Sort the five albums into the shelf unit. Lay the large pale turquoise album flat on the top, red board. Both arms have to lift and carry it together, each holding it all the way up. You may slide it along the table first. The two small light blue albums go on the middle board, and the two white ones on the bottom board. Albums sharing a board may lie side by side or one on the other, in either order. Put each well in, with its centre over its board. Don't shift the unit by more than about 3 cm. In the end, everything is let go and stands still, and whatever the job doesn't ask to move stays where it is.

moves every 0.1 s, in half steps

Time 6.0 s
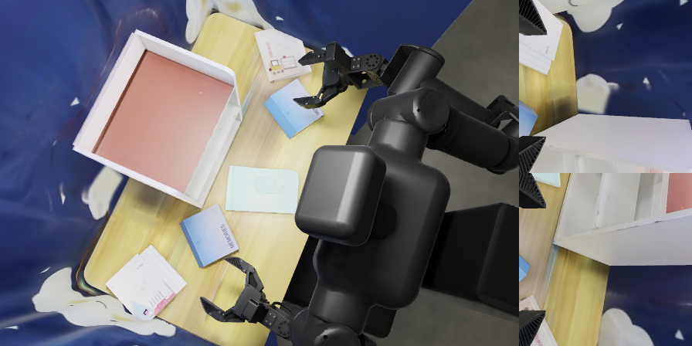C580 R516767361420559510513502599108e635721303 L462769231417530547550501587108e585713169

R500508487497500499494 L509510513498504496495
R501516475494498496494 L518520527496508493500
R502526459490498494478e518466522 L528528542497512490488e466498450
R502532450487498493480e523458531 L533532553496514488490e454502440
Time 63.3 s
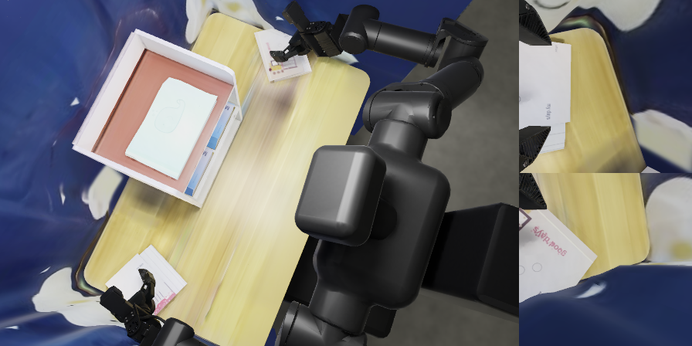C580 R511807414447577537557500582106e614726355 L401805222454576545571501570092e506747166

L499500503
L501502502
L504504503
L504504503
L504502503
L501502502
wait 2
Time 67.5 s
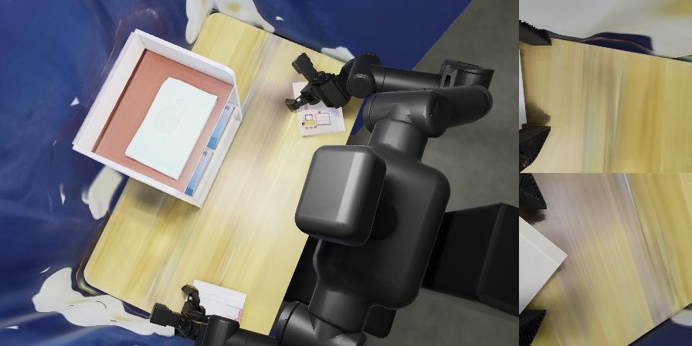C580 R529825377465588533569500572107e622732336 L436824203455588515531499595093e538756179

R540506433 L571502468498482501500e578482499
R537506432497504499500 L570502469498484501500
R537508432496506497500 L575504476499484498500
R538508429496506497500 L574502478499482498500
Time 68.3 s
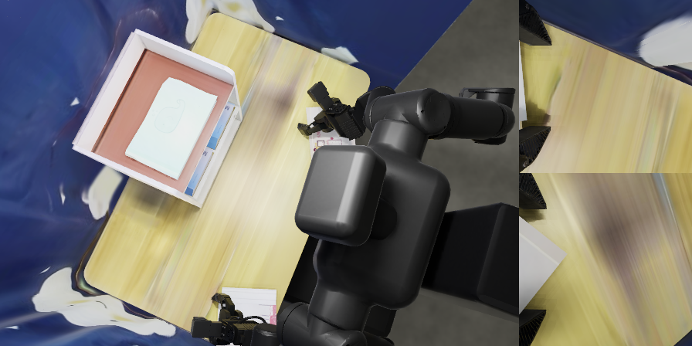C580 R539826356467587536573500568107e631727320 L462824196453588505510499599093e566746182

R524506454496504497500 L553504489499490498500
R526504449 L553498489497488499500e546458488
R518476460 L556502492499488498500e544454480
R508446485 L552504492499492498500
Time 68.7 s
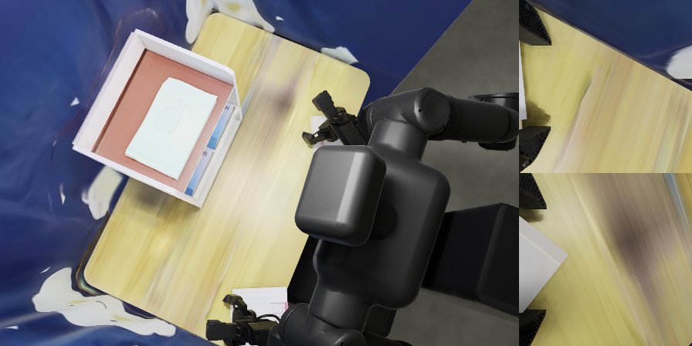C580 R542822349469588535575500567107e634723316 L471824195452588502502499600093e575739182

R498428505 L546502493499492498500
R519450497490502507495 L529472495e520468483
R538474487479502513495 L512442496502498499500e512474474
R555490488480502510500 L496432493
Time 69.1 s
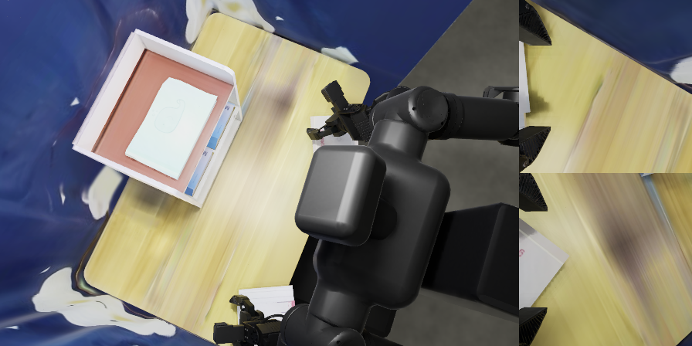C580 R545813347462589527574512566103e639712316 L476817195453588502499498600093e580732179

R561490487479502513493 L525454487513492503500
R570492478474504515494 L554470486526486503500
R563500488481504507500 L558488477517488498500e540412469
R562500489483504506493e510436506 L558492477515490499496e534412474
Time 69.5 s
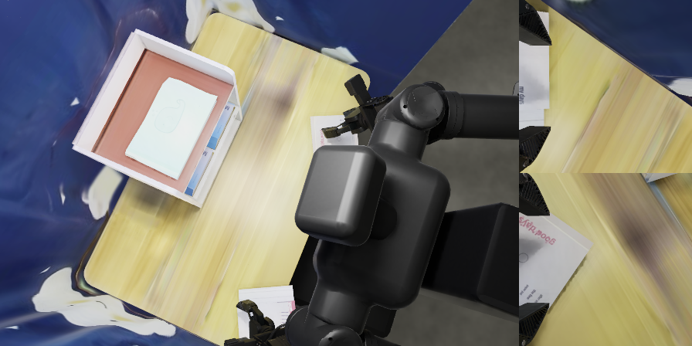C580 R554811344452587514573530562096e643697314 L483811194450586511492482598092e587719176

R557492480476502514495e507430510 L567488486525488501500
R560500485481502507500 L565496483518490495500
R555500490481502507494 L563494479516488496495e517418485
R550496484474502515495 L564484485525486501500e513406482
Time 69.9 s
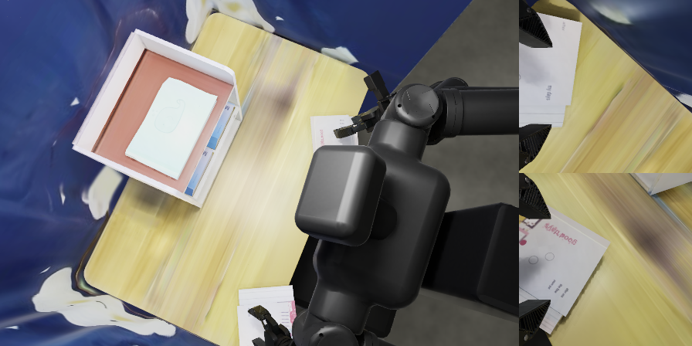C580 R562810340443582500569548555090e644688315 L493808193448582522485465593088e592703174

R548500494482502509500 L566496484519490497500
R542500494482502509494 L563496484519490497495
R538496487472502516495 L566486489528486502500e502432490
R538504494479502508500 L557494485517488498500e493440477
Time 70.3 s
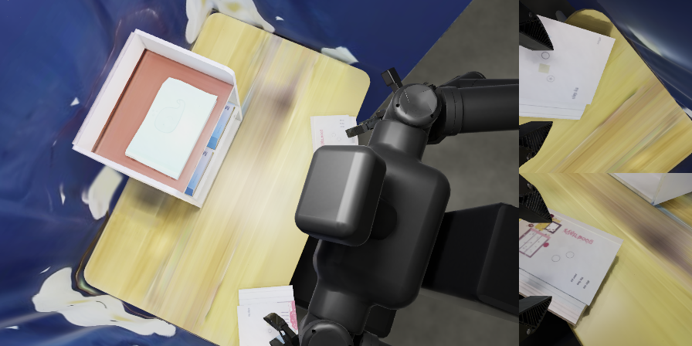C580 R570809337435575488564563545084e644685318 L505805191445577531478450584083e593690173

R534504496480502510494 L558500486519490497500
R528498488473502518495 L555494494530486501500
R535504494469504518493 L562502485533482499495e486474476
R528504493467504519495 L552502487533482499495e477484460
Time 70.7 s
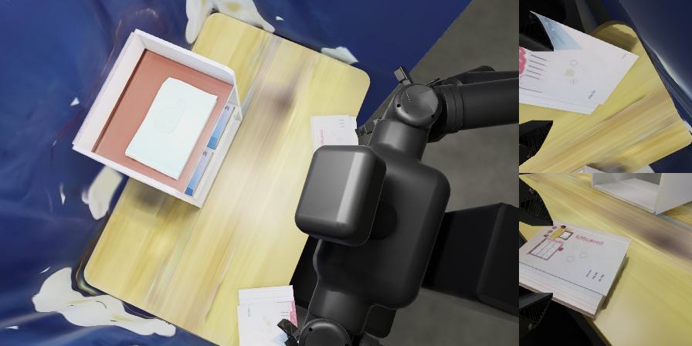C580 R575808335425562475555578529077e643688324 L514804190440568542471433568081e592685170

R528506493470502520493 L547508492533486499493
R526506494470502520495 L539510494533484499500
R525504492467502519492 L530512494534484501495e477522463
R524504495469502518494 L530512494532484502500e468524455
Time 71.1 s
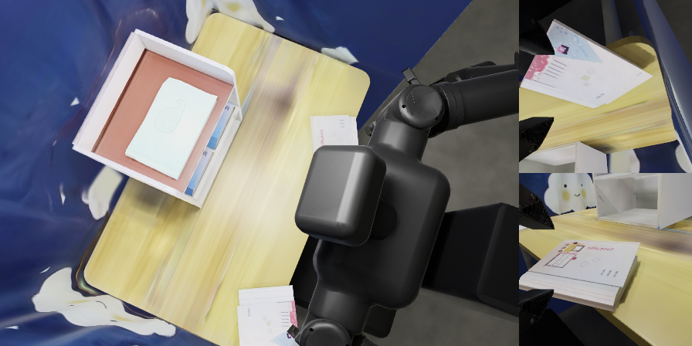C580 R580807333417542464542590509070e640696332 L521805188433555550465418545074e588687164

R519506497478502514495 L534514496534486501495
R513508498488502506500 L532512497534484501500
R505506497 L519510497518490500500
R504504498 L515508499515492499500e479518477
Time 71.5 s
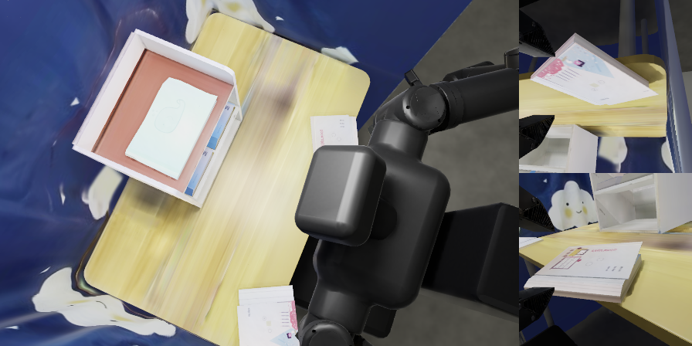C580 R581808333414535462537593501066e638702334 L526806188428545553463411524071e585693161

L515504499521492501500e475522472
L521510501520494499500
L513508500513494500500
L509504500512496501495
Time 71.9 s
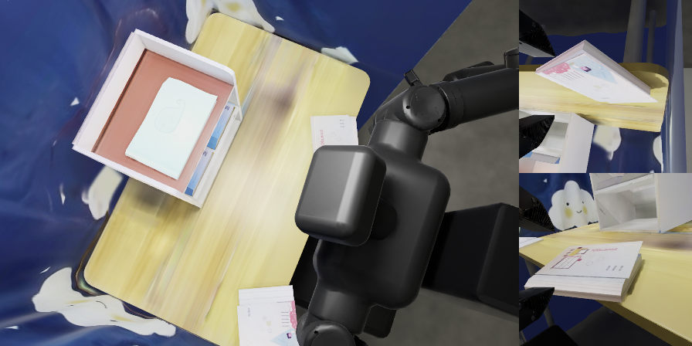C580 R582808332414535462538593501066e638702334 L529807188425538554462408511070e582697158

L511504499512494501495
L510506497512494501500
L511504499513494500500e485520488
L508504498509496500500e484514486
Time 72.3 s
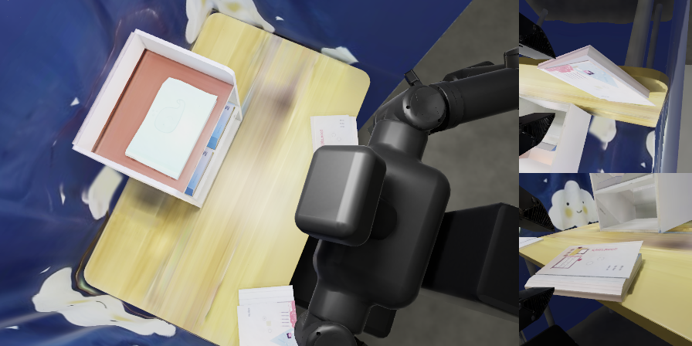C580 R582808332414535462538593501066e638702335 L531807187422532554463407501066e581701157

L507504501
L503502501502500499500
hold
hold
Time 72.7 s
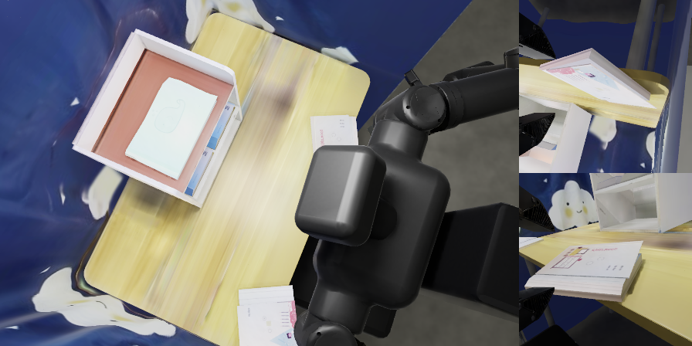C580 R582808332414535462538593501066e638703335 L531808187422532554462407500066e580702156

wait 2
R499506498499498507500 L500508500501498506500
R499514498500498513500 L500514500500496513500
R495532498499498525500 L499532503498494523500
R494544496499500534500 L499542503498492532500
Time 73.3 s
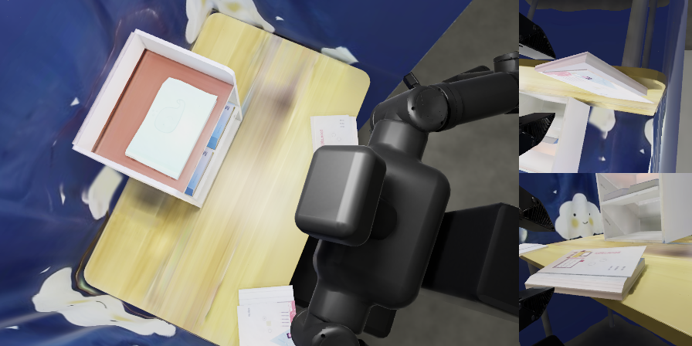C580 R582811332411523460524597501066e634713334 L532811187417521551475403499066e579712161

R489554496499500538500 L497550504497492535500
R487554496499500538500 L496554504498492537500
R470544493500500527493 L483544511498492528500
R453532486499500516493 L469536518498494519500
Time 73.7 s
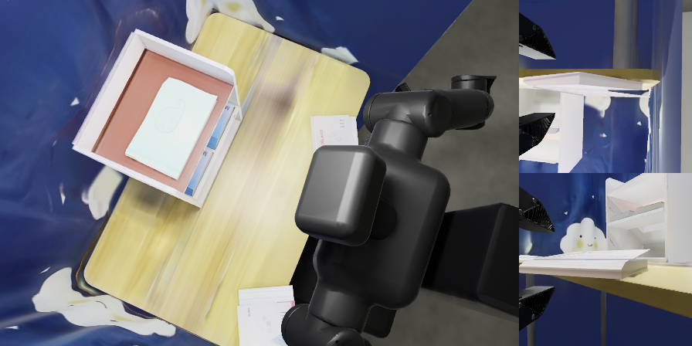C580 R580820330409502459502600500063e622735332 L530819188411502546497400500066e574732171

R445512481500500509486 L456516524498498510488e476528505
R440506474499500503489 L446508530499500503488e489500488
R453496479499500503475 L446498534503502501484
R470496484499502503480 L446496532502500499490
